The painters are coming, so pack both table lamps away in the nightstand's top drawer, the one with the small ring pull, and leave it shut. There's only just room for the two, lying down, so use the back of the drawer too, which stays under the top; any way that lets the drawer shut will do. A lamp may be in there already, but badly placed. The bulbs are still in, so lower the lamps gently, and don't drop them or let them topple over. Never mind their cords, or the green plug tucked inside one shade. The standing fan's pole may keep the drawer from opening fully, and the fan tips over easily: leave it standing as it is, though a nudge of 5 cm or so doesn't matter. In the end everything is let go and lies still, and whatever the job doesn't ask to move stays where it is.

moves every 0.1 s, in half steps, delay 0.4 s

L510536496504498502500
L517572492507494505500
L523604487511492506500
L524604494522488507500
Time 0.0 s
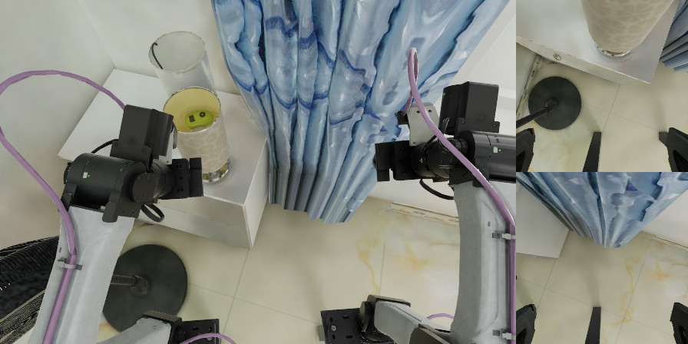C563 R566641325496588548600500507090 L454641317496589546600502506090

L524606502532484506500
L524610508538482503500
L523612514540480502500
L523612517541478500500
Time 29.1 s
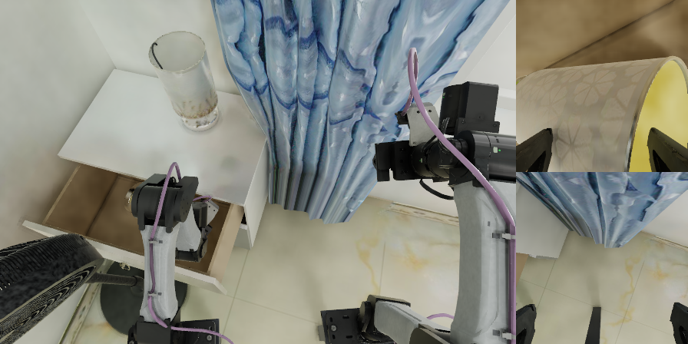C563 R566641325496588548600500507090 L437750334468575558569560460065

L483452420473498497500
L476448430476496500500
L476474435477496505500
L478500441476498506500
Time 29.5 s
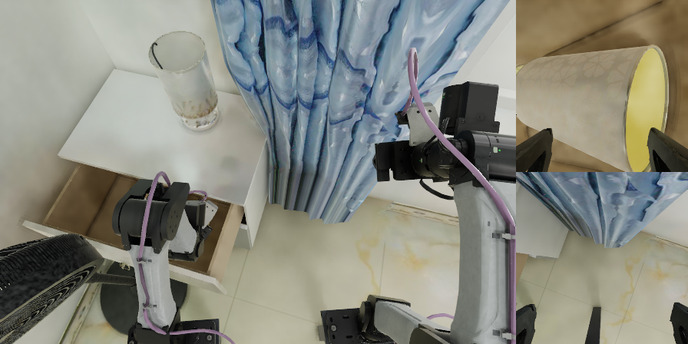C563 R566641325496588548600500507090 L439741329473580554574553458065

L481520444474498507500
L479520448476498509500
L481516455480498508500
L480514458481498509500
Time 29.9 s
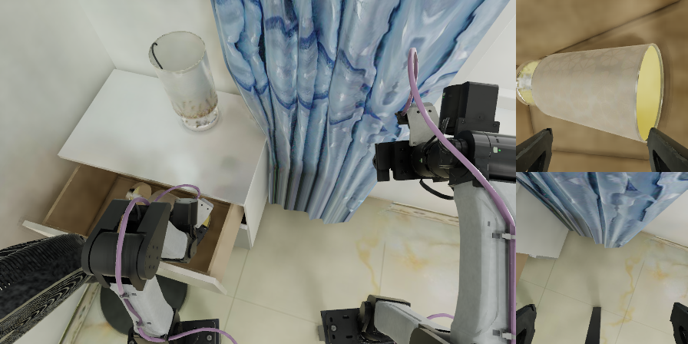C563 R566641325496588548600500507090 L439731326477581554576550459065

L480512461484498509500
L479510462484498509500
L479510462484498509500
L480510464484498509500
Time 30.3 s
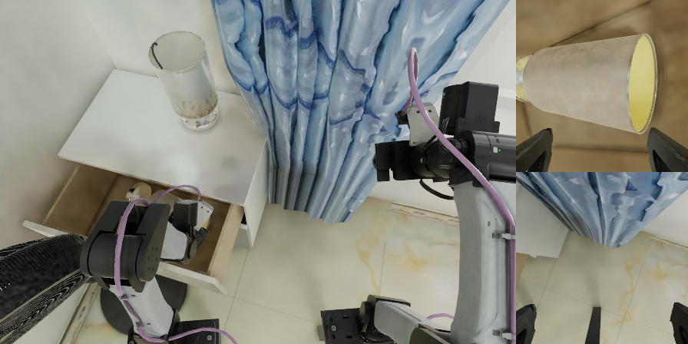C563 R566641325496588548600500507090 L439732324477583551577547457065

L480510464484498509500
L480510464484498509500
L480510464484498509500
L480510464484498509500
L483508467487498509500
L485504475488498508500
L489502485493500507500
L492498494497500506500
L494498497
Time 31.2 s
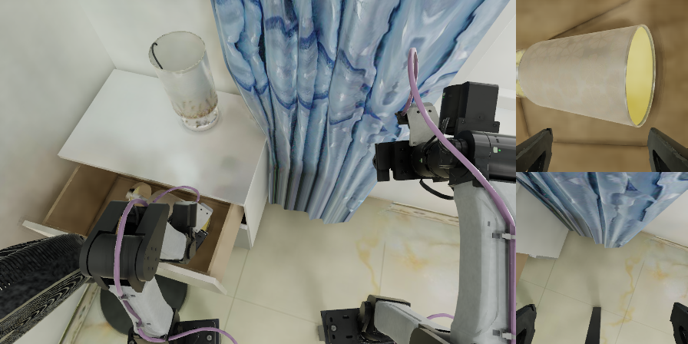C563 R566641325496588548600500507090 L438733321476585548577546456065

L494498497
L494498497
L494498497
L494498497
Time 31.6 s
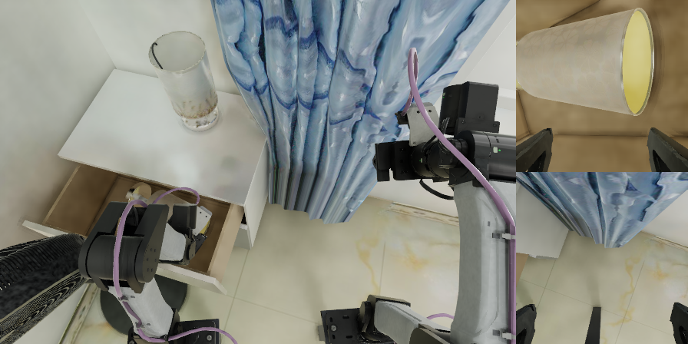C563 R566641325496588548600500507090 L437734319475586545576546454065

L494498497
L494498497
L468498510500492508480
L441498522499484514480
L418504529499478520490
L411514527495476521500
L434520511494484517500
L439532502489486515500
L441546495485486514500
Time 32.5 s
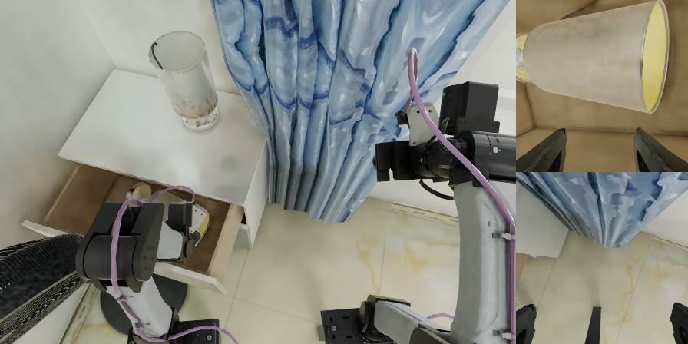C563 R566641325496588548600500507090 L432733321469584544577549459046

L449544498487488512500
L463556493488494508500
L481566488488500505500
L486564488490502504500
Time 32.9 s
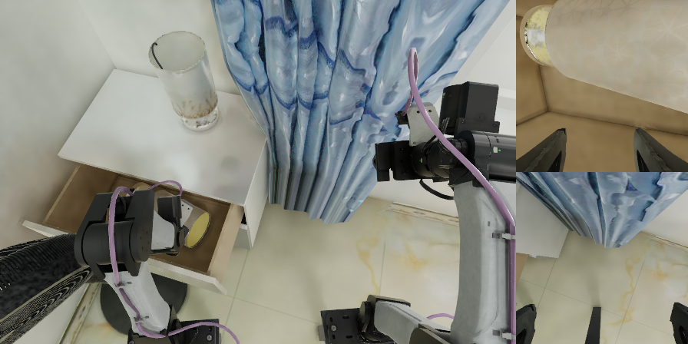C563 R566641325496588548600500507090 L421736323458583537577554465046

L493570498497506503500
L495574515507508502500
L496564520510508502500
L505546541513520496500
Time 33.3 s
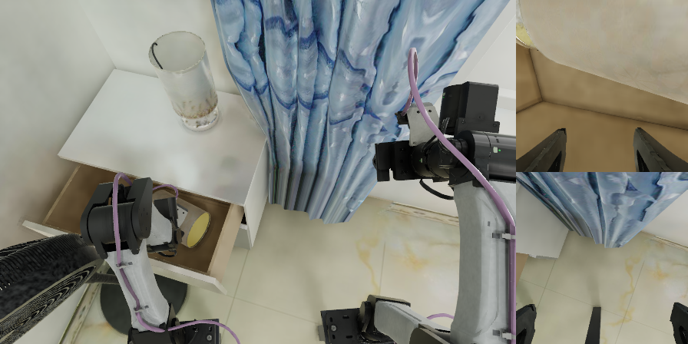C563 R566641325496588548600500507090 L415747319455585528576553463046

L516528567519532491500
L522520586522536488500
L528518580520536487500
L531514569516532488500
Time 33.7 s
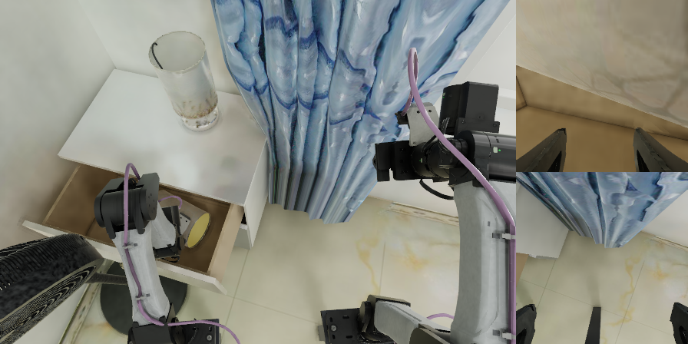C563 R566641325496588548600500507090 L414757319455584529574553460046

L529512561516528488500
L522512539510520491500
L517514522506514492500
L512506486499504496500
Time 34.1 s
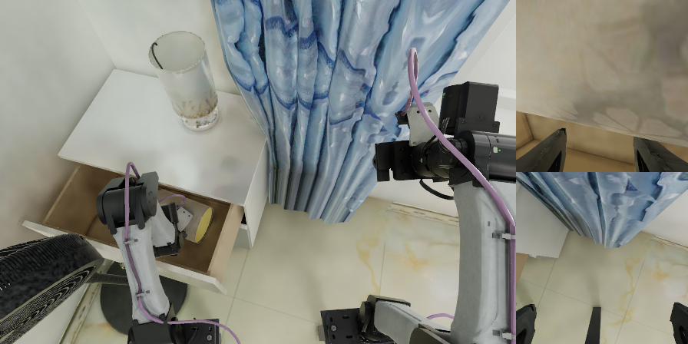C563 R566641325496588548600500507090 L416759329462583541570555455046

L510498461494498497500
L505468444494488503500
L497432446497480506500
L498398456498474510500
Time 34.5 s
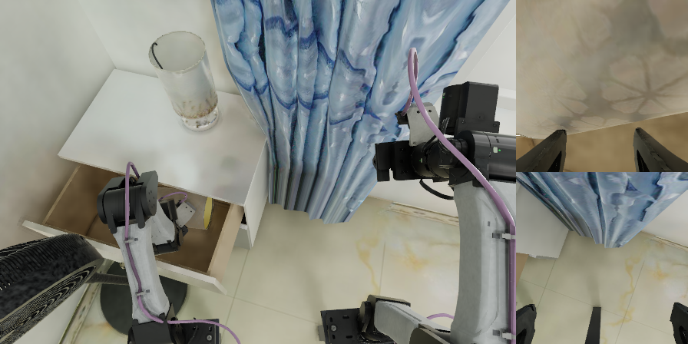C563 R566641325496588548600500507090 L417758334467582548568555452046

L507386461497472511500
L519390447491472505500
L523400427484470501500
L523404425482470492500
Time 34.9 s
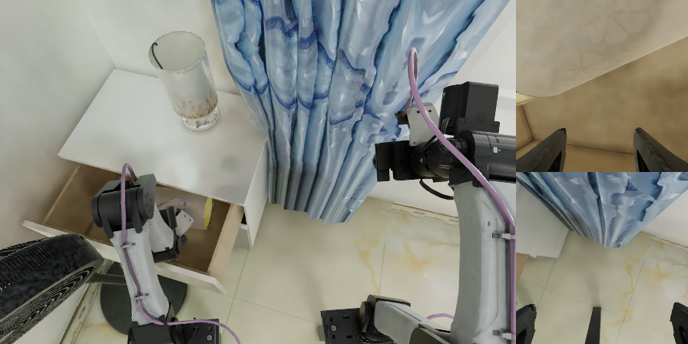C563 R566641325496588548600500507090 L417753324464584541570554453046

L526404430482470487500
L529408440484474480500
L533410450485478475500
L537420458486484473500
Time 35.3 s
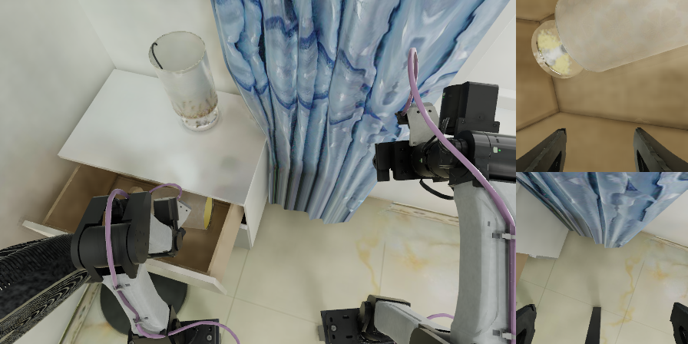C563 R566641325496588548600500507090 L420728321456580540574558465046

L541430462486490470500
L535466465484494477500
L527492470485498484500
L519510477488498490500
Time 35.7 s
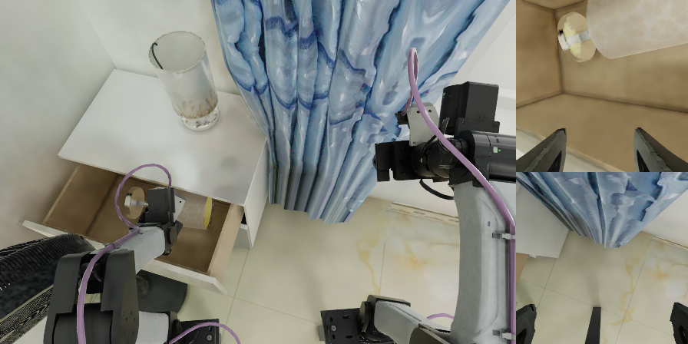C563 R566641325496588548600500507090 L423709318459583537582552474046

L516506488493500493500
L513502496497500494500
L511500500
L511500500
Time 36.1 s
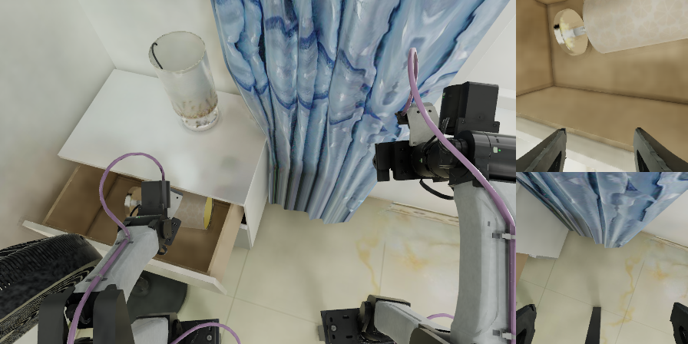C563 R566641325496588548600500507090 L426704315465588533586544474046

L511500503
L511500503
L511500503
L511500503
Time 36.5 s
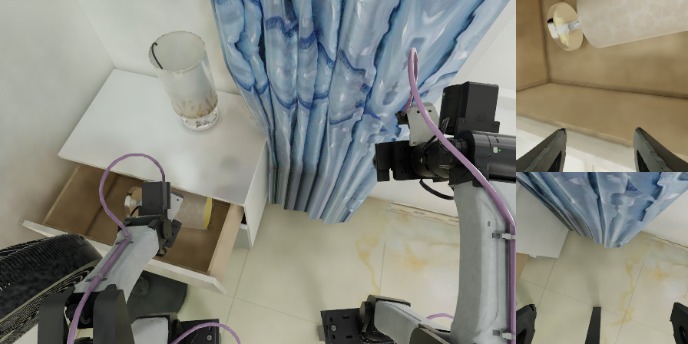C563 R566641325496588548600500507090 L426705313465589531586543473046

L511500503
L508498503
L506498503
L503496503
L501496504
L503496506
L501496507
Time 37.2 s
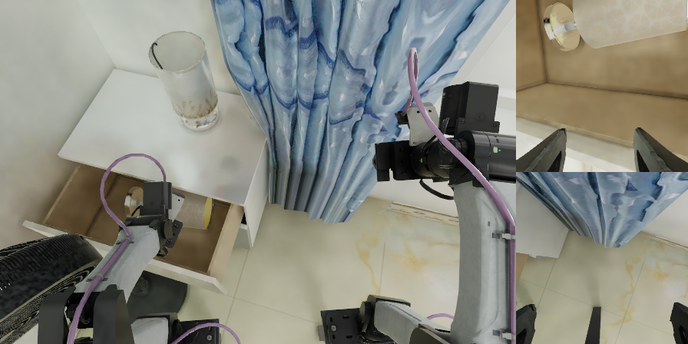C563 R566641325496588548600500507090 L427705313467589531587542473046

L500496506
L500496506
L500496506
L500496506
L500496506
L500496506
L500496506
L501496504
L500498503
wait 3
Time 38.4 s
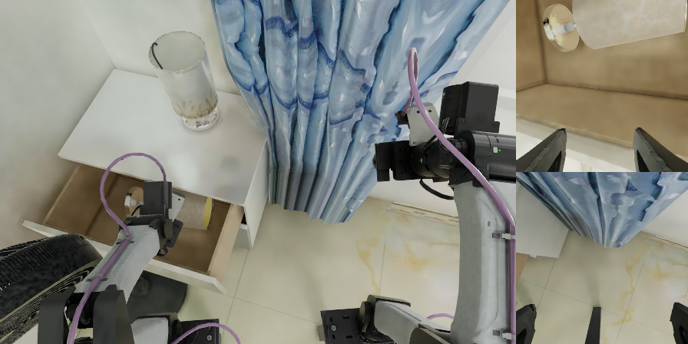C563 R566641325496588548600500507090 L427705314467589531587542473046

L502472523506490492505
L505442547515478484505
L508404574527466473500
L508392580531458466500
L510390575530454462500
L508392574527452459500
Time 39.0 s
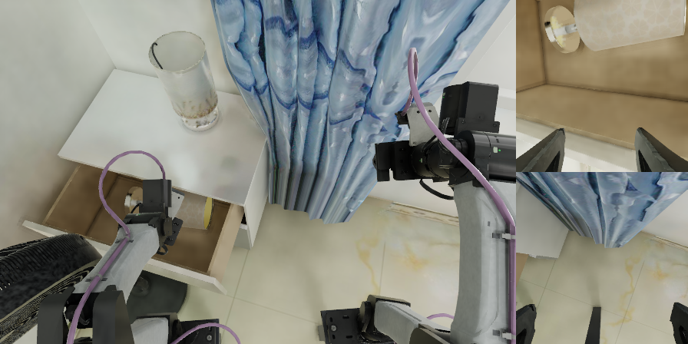C563 R566641325496588548600500507090 L428702316468589532588541476049

L510394575527450456500
L508394577529448454500
L508394580529448454500
L505394582530448453500
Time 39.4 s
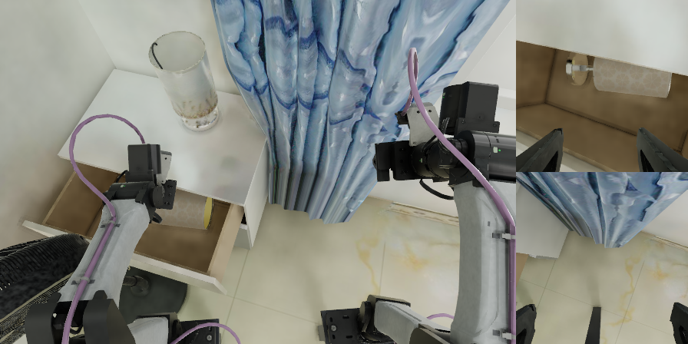C563 R566641325496588548600500507090 L430679334475585547596527503050

L508398588530448453500
L508402591532448452500
L510412597532448452500
L510418599533448450500
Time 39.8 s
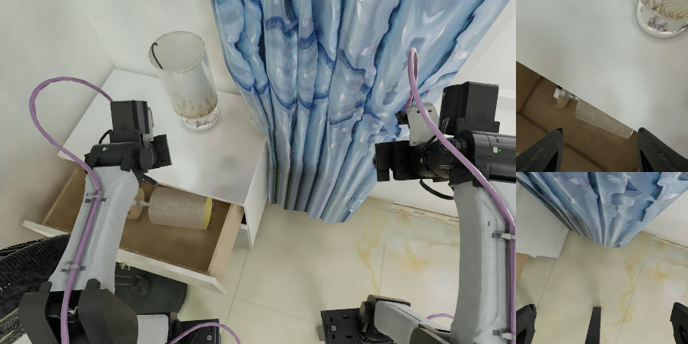C563 R566641325496588548600500507090 L432660348480580557596506526050

L516434603533452453500
L514444604532452455500
L509466592527458461500
L502480579523462468500
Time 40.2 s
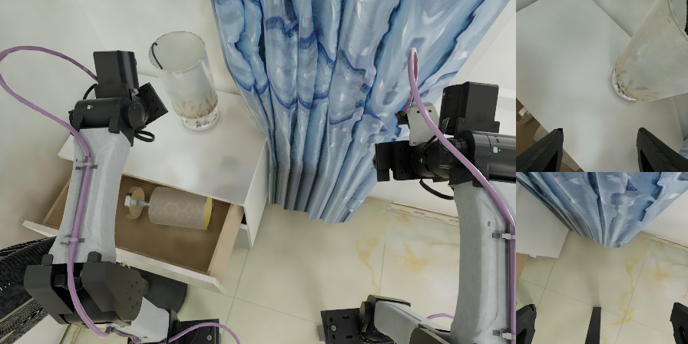C563 R566641325496588548600500507090 L433639367482570569583473549050

L495500545512472481500
L492506524505480490500
L491510508500488497500
L491506505501492501500
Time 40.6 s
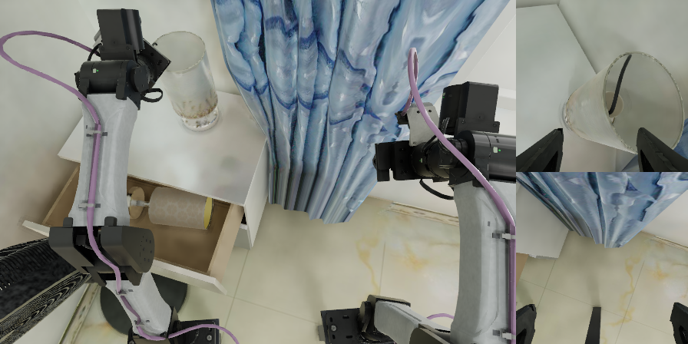C563 R566641325496588548600500507090 L436629382482562576566450556050

L493510507
L493510507
L493510507
L495510507
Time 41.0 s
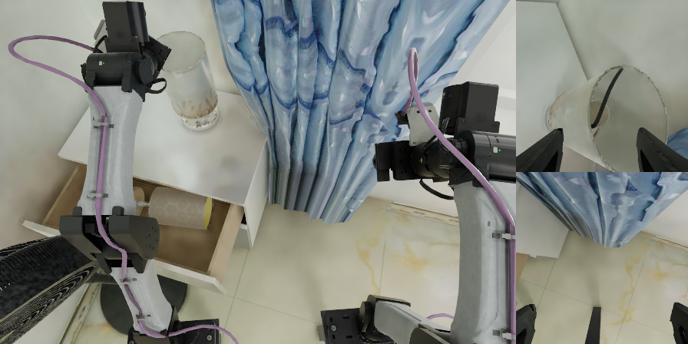C563 R566641325496588548600500507090 L436629385480561577557443559050

L495510507
L495510507
L494510508
L493510507
L493510507
L493510507
L493508507
L493508507
L493508507
L493508507
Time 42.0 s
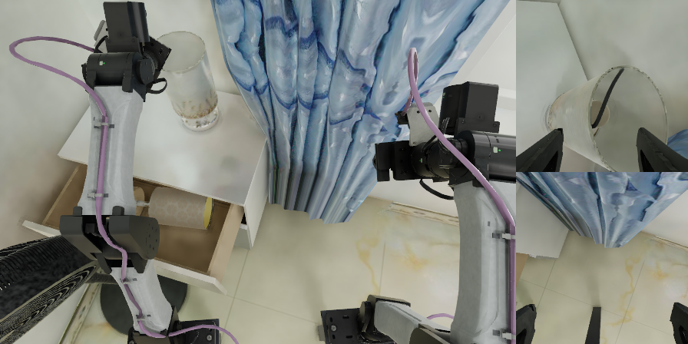C563 R566641325496588548600500507090 L436629385480561577556443560050

L493508507
L493508507
L494504505
L495500507
L495500507
L495500507
L495500507
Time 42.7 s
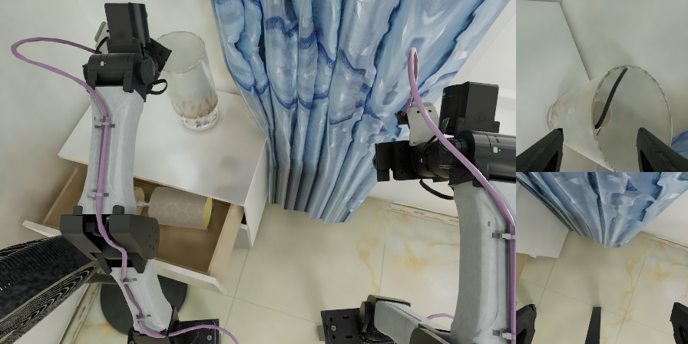C563 R566641325496588548600500507090 L436630385479561576556444561050

L491520522498498504500
L484542539494498505500
L480562549490498504500
L475578547486500505500
L480576535486500505500
L479564527490500504500
L479548525496500504500
L482546525
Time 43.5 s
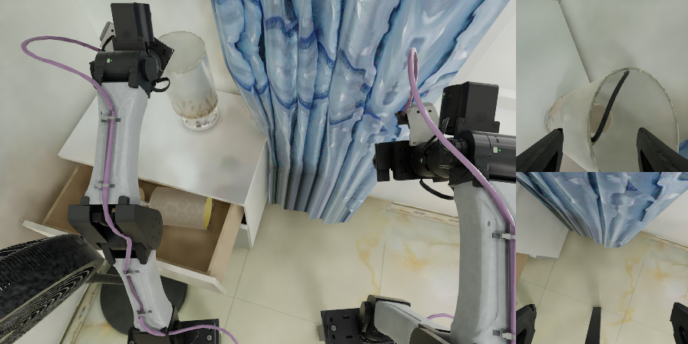C563 R566641325496588548600500507090 L436635390479563575556445562050

L475542512494502508500
L468536497490502512500
L461522487487502515500
L456518478484500518500
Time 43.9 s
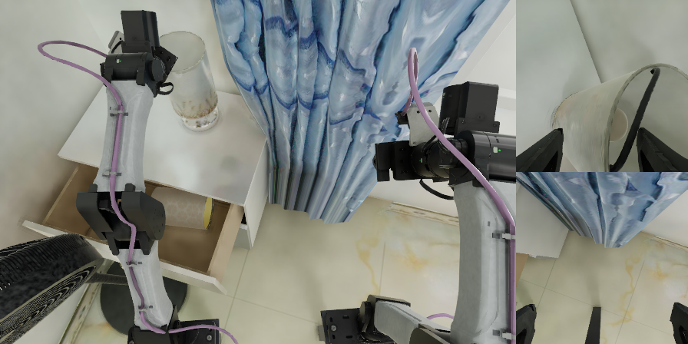C563 R566641325496588548600500507090 L435644394478567571556449565050

L456516473481500520500
L453518464476500522500
L451520458475498523500
L448520455475498523500
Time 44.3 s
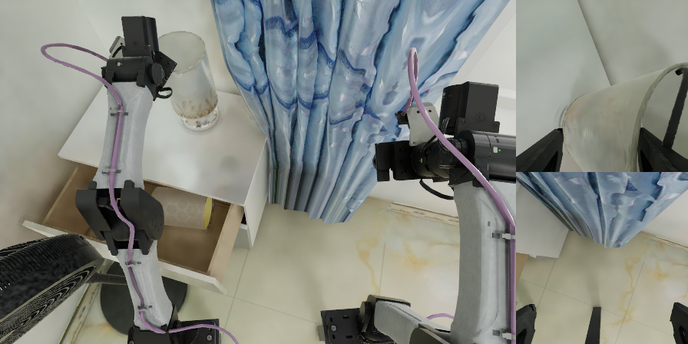C563 R566641325496588548600500507090 L432648393477569569559453566050

L450518454474496522500
L450516451472498523500
L457516456477496519500
L462514464481496515500
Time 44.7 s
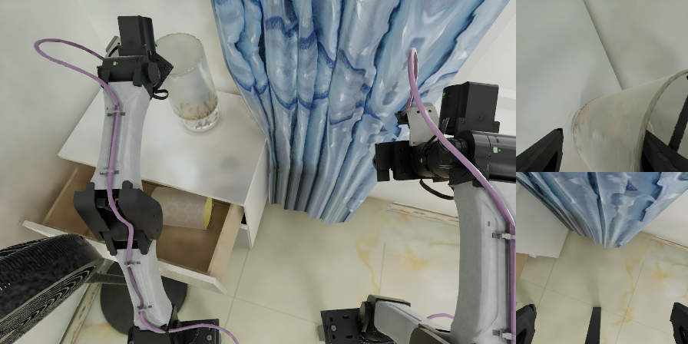C563 R566641325496588548600500507090 L429648391473570566562460568050

L467514470484496512500
L470514473485496511500
L471514475485496511500
L471514475485496511500
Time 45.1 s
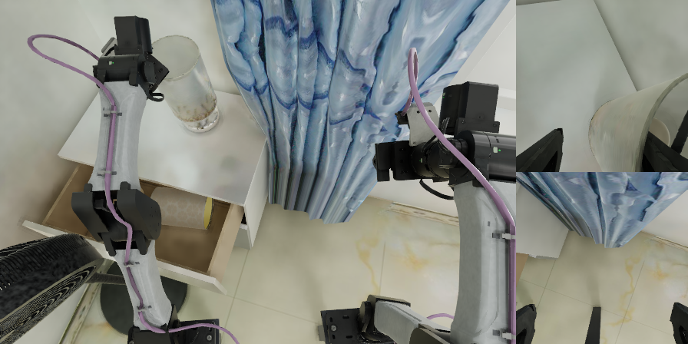C563 R566641325496588548600500507090 L427648388470572562564467569050

L471514475484496509500
L471514475486496508500
L473514476487496509500
L474512483490496509500
L474512483491498508500
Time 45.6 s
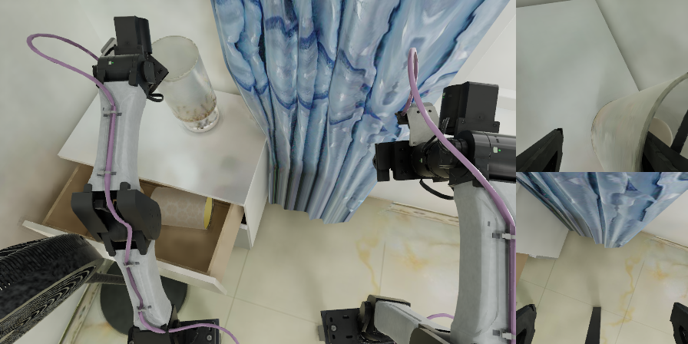C563 R566641325496588548600500507090 L426648388469573561564469570050

L474512483491498508500
L475512485490496507500
L475514485490496507500
L475512485490496507500
L474512486491496508500
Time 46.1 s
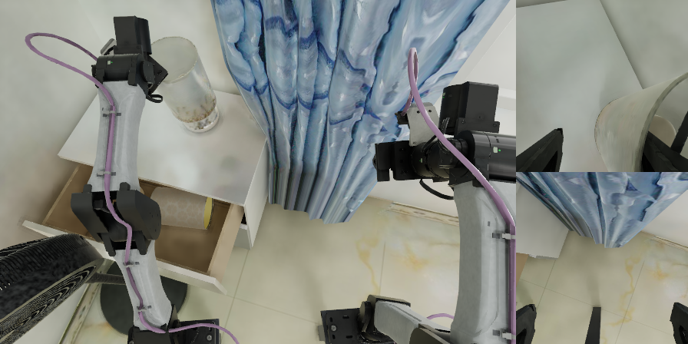C563 R566641325496588548600500507090 L426648387469573561565470570050

L475512488491496508500
L475512488491496508500
L475512488491496508500
L475512488491496508500
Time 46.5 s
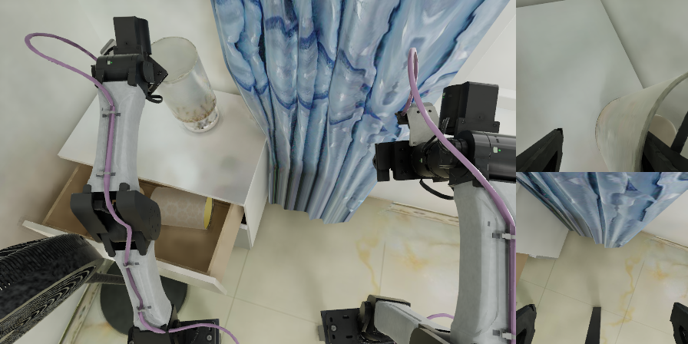C563 R566641325496588548600500507090 L426648386469573560565470570050

L475512488491496508500
L477512486493498507500
L481512488491498505500
L486512491493498504500
L493512493494500503500
L497510494
L499510496
L497510497
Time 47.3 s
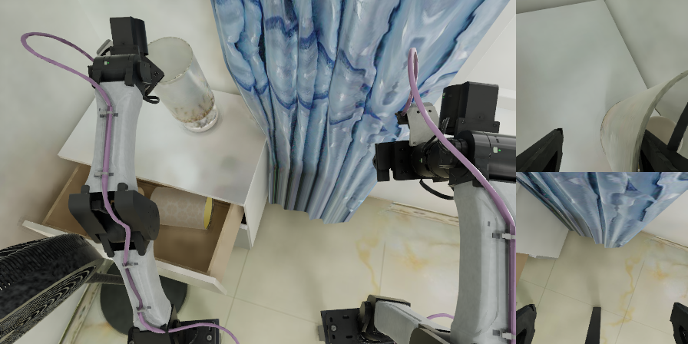C563 R566641325496588548600500507090 L423648386466574559565473571050

L499516499496500501460
L501522499496500501460
L503524500494500500469
L504518502497500497489
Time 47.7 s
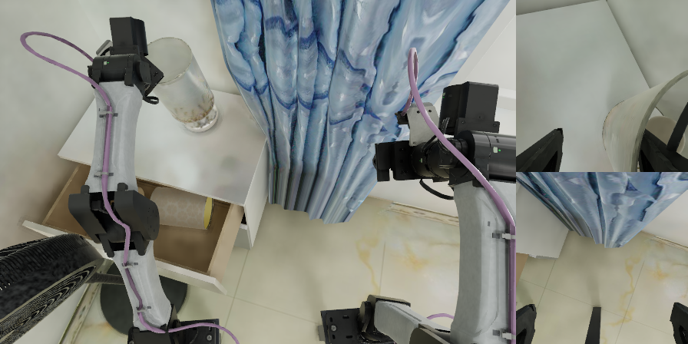C563 R566641325496588548600500507090 L423648385466574558565473571050

L506514503499500499490
L506514503499500499491
L506514503499500499491
L506514503
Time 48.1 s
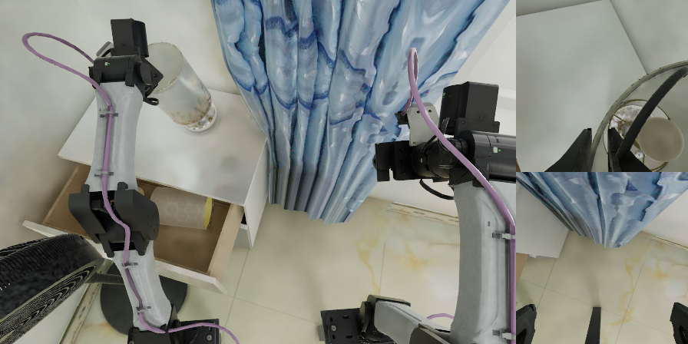C563 R566641325496588548600500507090 L422650385464574557565475572011

L506514503
L506514503
L506514503
L506512503
L506514503
L508488506506500497491
L508462509513500496491
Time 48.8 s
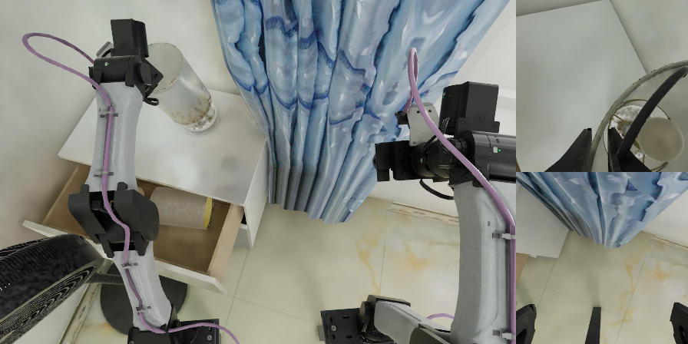C563 R566641325496588548600500507090 L422650385464574557564475572011

L510426507523498495491
L511388506534498493491
L516348496544498492491
L517310489557498491491
L513284467559502500491
L505262441559508508491
L496252419557516521492
L490262409551520532492
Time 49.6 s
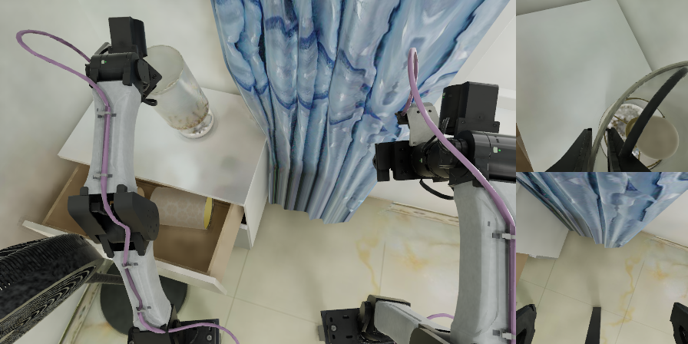C563 R566641325496588548600500507090 L422647381464576554564478573010

L480298413542522540492
L473332427535520544492
L471362439529520546492
L472370449531520548492
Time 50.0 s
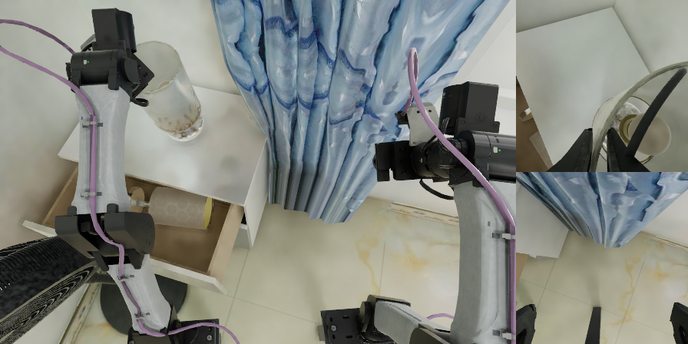C563 R566641325496588548600500507090 L422634372463572558569480569009

L474368454533522548492
L475360455538522550492
L476360459540520553492
L477366464539520554492
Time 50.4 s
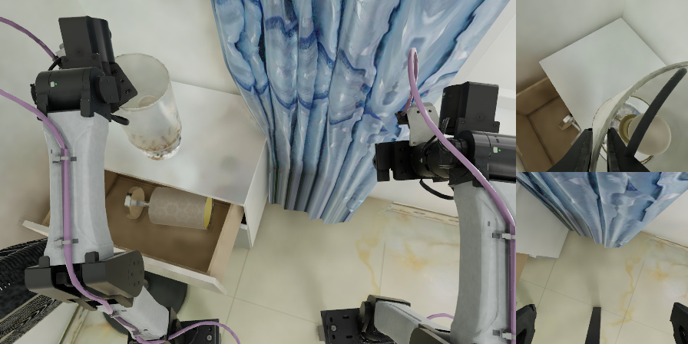C563 R566641325496588548600500507090 L418625356457569558580499560009

L477382469537518555492
L478396474535518555492
L480412478532516555492
L481422482530516556492
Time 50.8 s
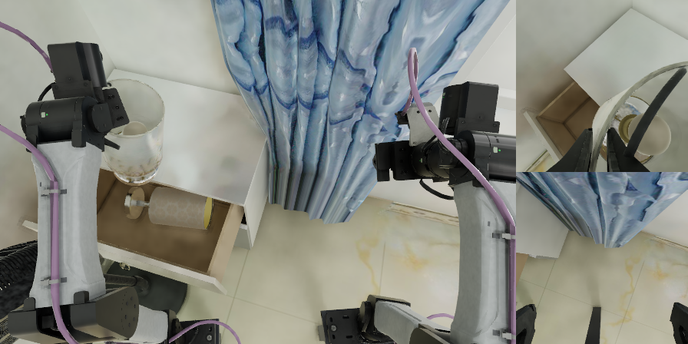C563 R566641325496588548600500507090 L415626346453566558586520547009

L485438492532516558492
L489450500532518558492
L494466508533518559492
L498476515534518558492
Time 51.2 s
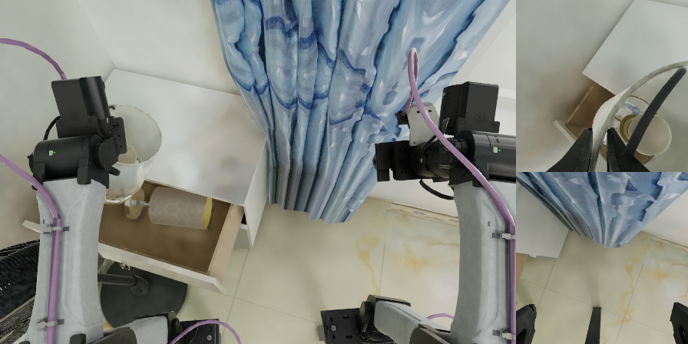C563 R566641325496588548600500507090 L413632337447561559585544531009

L505470526539518554492
L506460533543516547492
L501436540548512540493
L497416541552508536493
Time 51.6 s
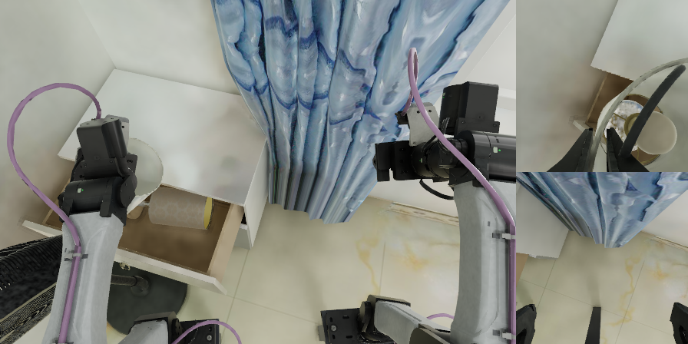C563 R566641325496588548600500507090 L413651331442557559576564513009

L494386541555504528493
L493370539557500521493
L493362537556498516493
L493366534555496515493
